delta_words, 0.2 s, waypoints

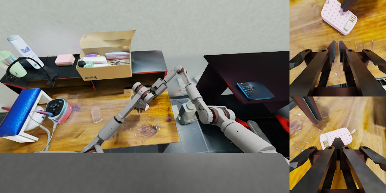R 10 722 470, -63 71 -31, -44 -1 90, 0. L -28 707 381, 1 99 17, 99 2 -15, 10. Base. Head 0 55. Camera 765, 1 82 58, 100 -1 0

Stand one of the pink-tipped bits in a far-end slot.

R right 1 down 3 near 2 tipaway 0 L right 1 down 4 away 1 tipnear 5 open 1 B500500500 E500499
